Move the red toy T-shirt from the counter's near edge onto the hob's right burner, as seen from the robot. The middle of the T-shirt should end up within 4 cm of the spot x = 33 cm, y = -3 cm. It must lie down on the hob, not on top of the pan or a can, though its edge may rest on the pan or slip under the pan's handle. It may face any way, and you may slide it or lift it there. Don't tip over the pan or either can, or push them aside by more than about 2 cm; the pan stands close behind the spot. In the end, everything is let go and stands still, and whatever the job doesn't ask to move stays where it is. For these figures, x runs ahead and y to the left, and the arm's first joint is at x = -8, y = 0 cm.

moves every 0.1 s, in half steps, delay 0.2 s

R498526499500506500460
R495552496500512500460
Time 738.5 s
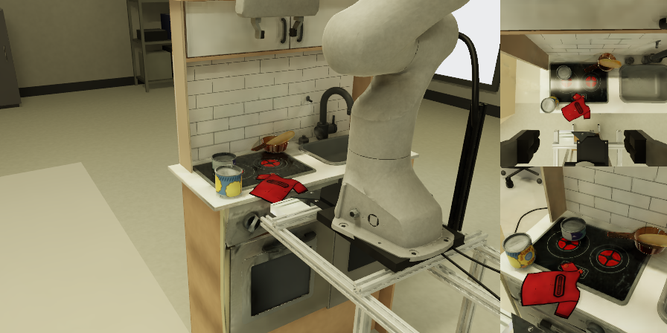C523 R514534516497600502587501550077e574451415

R491592495500518500460
R489608496500522500461
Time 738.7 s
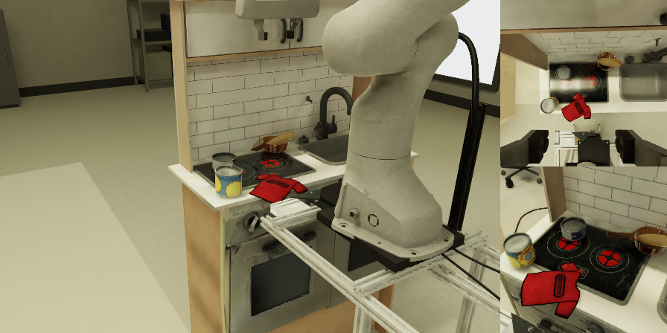C523 R514539515497600502589501546039e573450416

R491616495498522499482
R491612495498522499500
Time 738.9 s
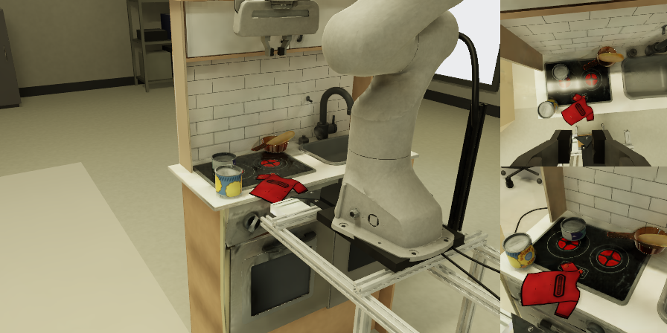C523 R513547515498600502591501541009e571449420

R493610495500524500500
R494610494501524498500
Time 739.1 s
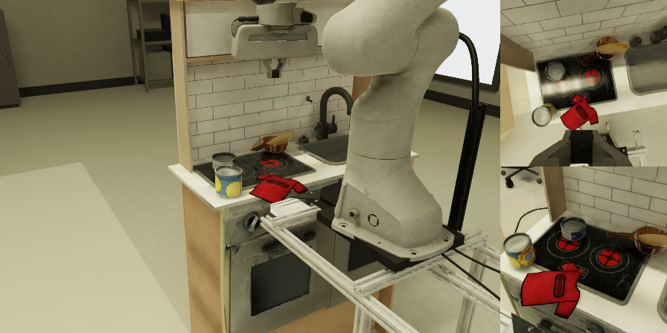C523 R512562514498600501595501531000e564446429

R496612492501522498500
R496612492500522500500
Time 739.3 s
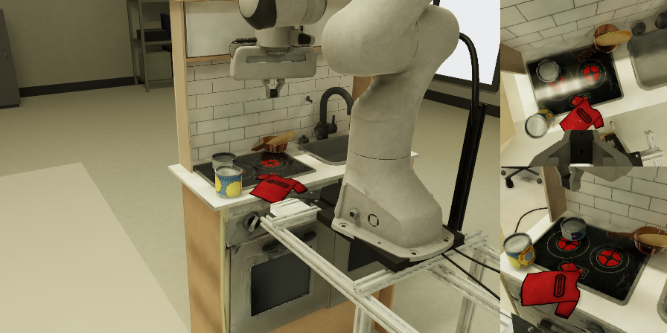C523 R512574513499600501598501521000e557444440

R501612492500524500500
R502612490500524500500
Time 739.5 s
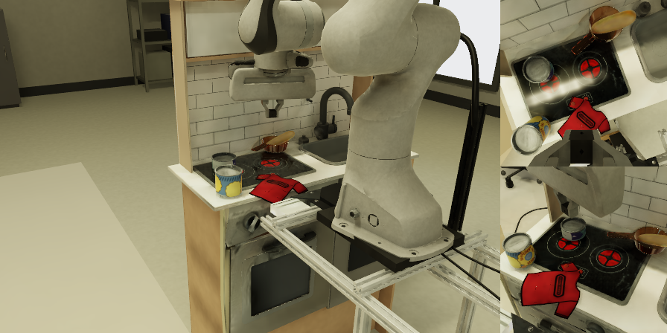C523 R512586511499600500599501513000e550445453

R498596493500518500500
R499584496500516500500
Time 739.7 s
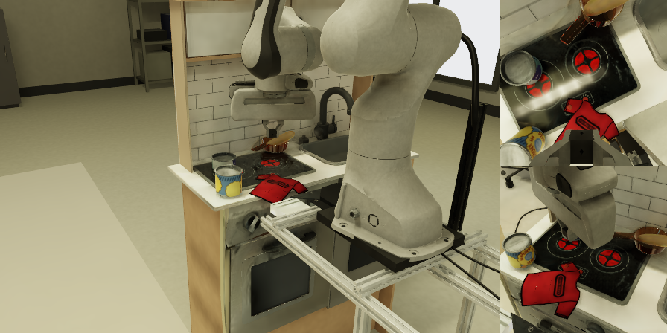C523 R512598510500600500600500503000e543449467

R499560497501514498500
R499548496500510500500
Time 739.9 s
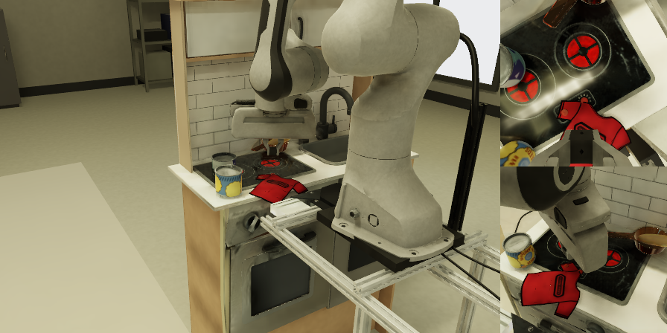C523 R513607509500600500600500497000e536455477

R501530498500506500500
R502522501
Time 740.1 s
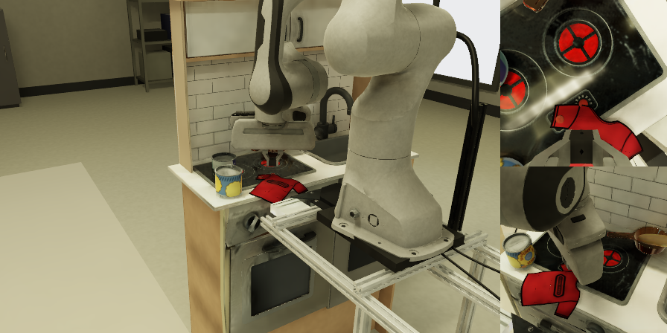C523 R513612508500600500600500494000e532459482

R500510500
hold
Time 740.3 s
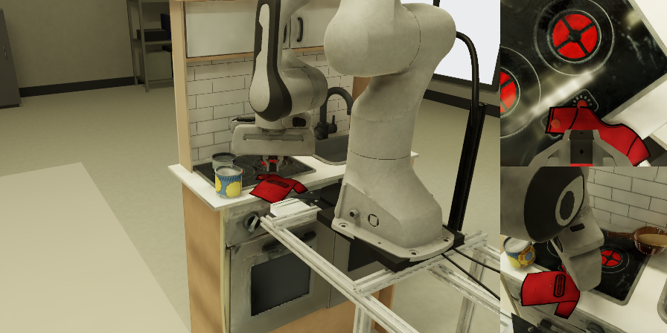C523 R513614508500600499600500492000e530461485

hold
hold
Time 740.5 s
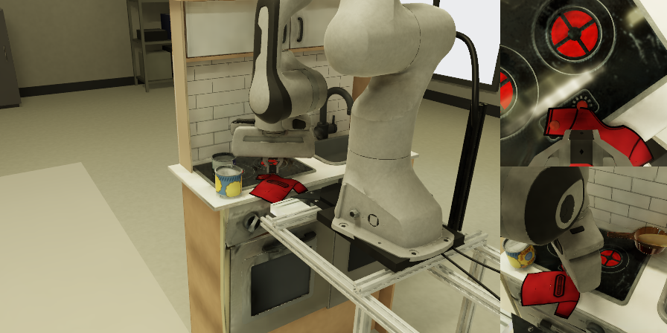C523 R513615508500600499600500493000e530461485

R500506500502502501500
R500512500
R501514498
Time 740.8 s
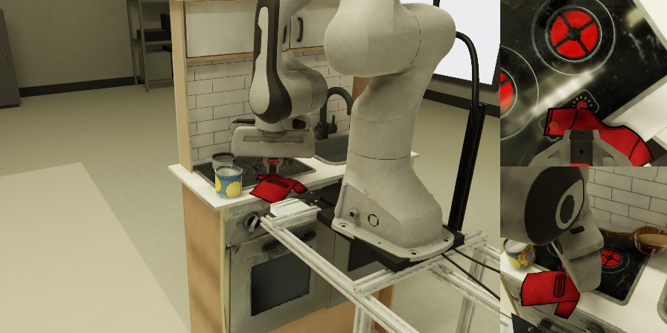C523 R513615508500600500600500492000e529462485

R499514502
R501512503
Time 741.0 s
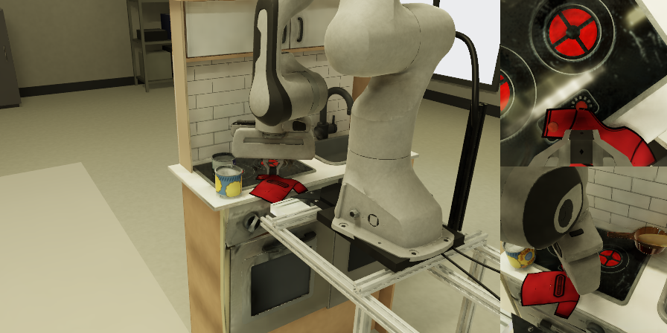C523 R513616508500600500600500492000e528463486

R500514500
R500514500
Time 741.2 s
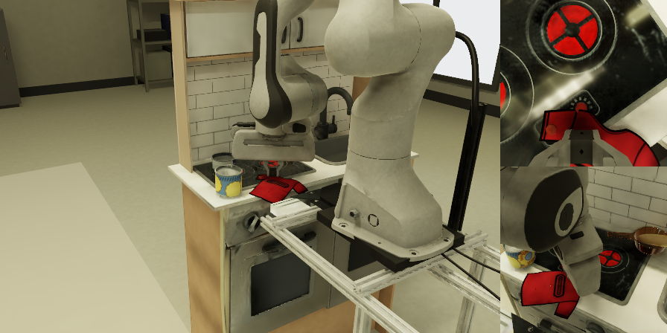C523 R513617508500600500600500492000e528464487

R499512502
R500500500
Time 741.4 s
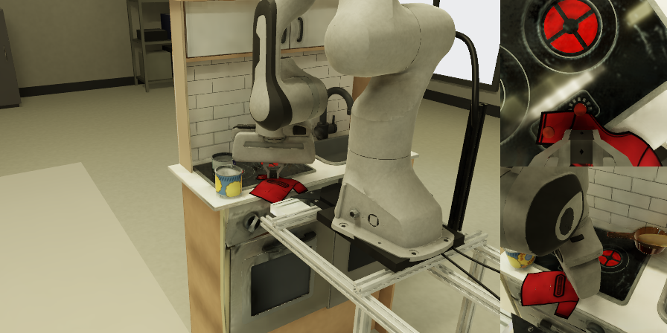C523 R513618508499600500600501492000e527465488

hold
hold
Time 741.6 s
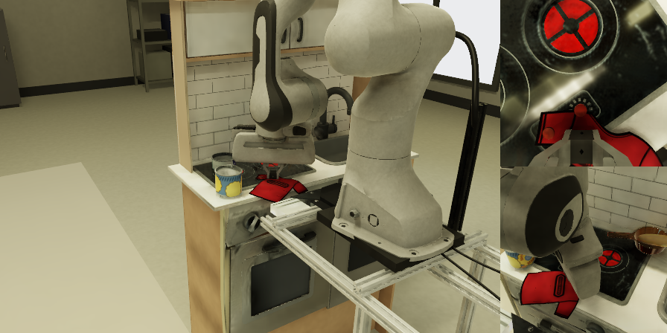C523 R513618508499600501600501492000e527465489

hold
R501504504
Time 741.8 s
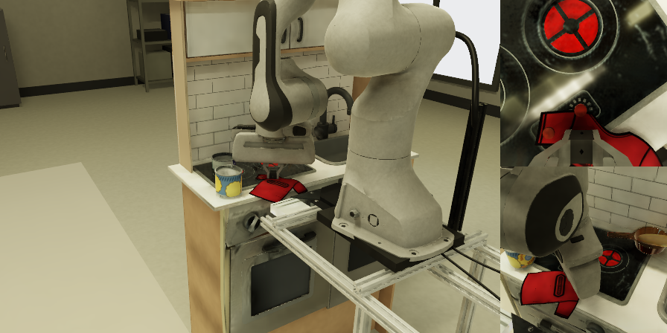C523 R513618508499600500600501492000e527465488

R502506507
R504506529500506500500
R506506549500510500500
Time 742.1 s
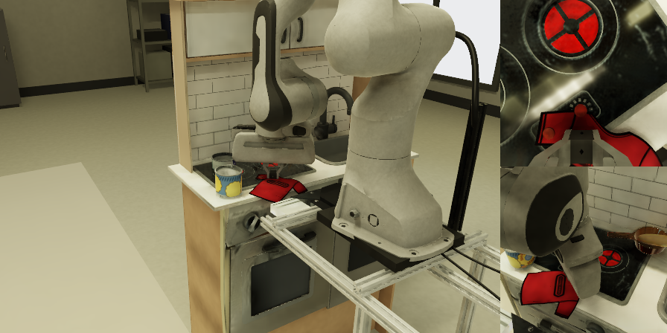C523 R513618509500600500600500492000e527465488

R508506567500512500500
R506506570500510500500
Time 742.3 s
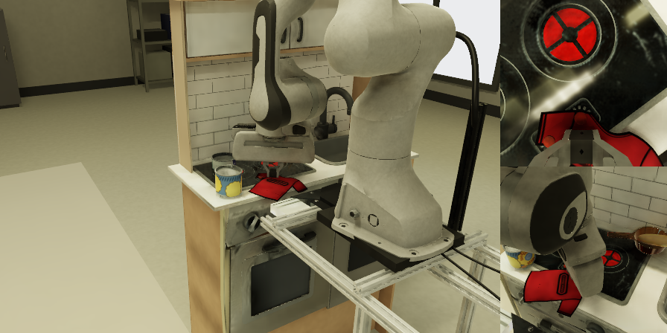C523 R514618512500600501599501489000e528465489

R506506549500508500500
R506506547500508500500
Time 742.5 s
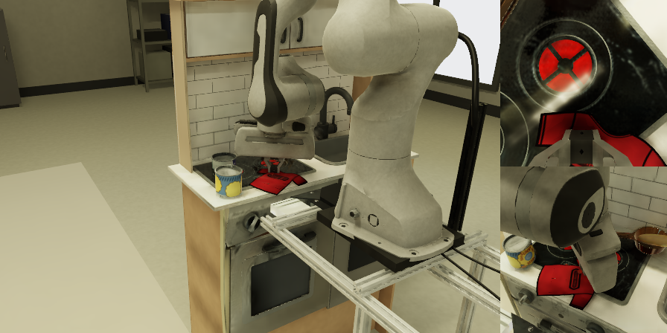C523 R515618521500600502599501483000e530466492

R504506548500508500500
R504506553500508500500
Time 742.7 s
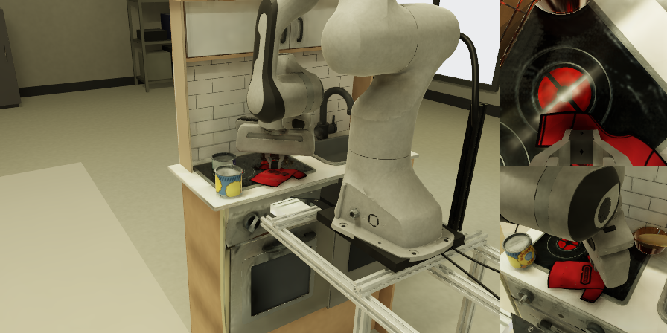C523 R515618525500600502598501481000e532466493

R504506542500508500500
R502506529502506501500
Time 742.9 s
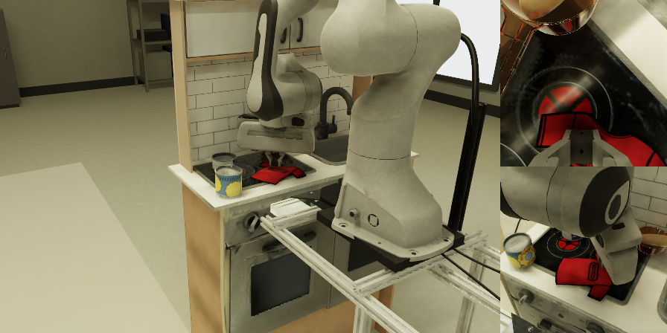C523 R516618530500600502598501478000e533467494

R502506524
R504506523500504500500
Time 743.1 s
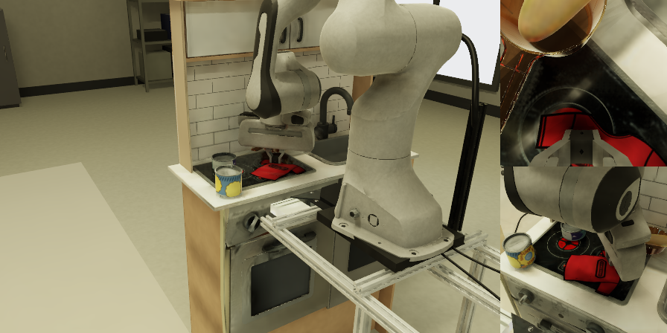C523 R516618535500600503597501475000e534467495

R504504518
R502504513
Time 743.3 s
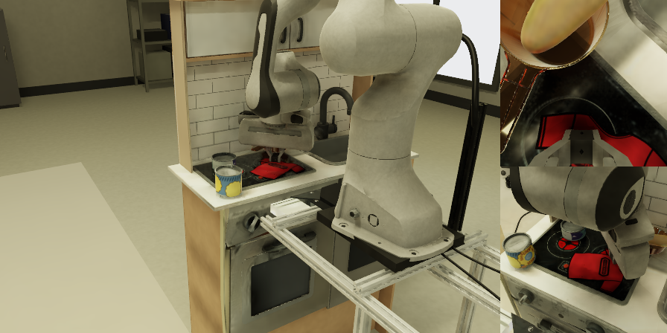C523 R516618537500600504597501474000e534468496

R500506511500502500500
R502504513
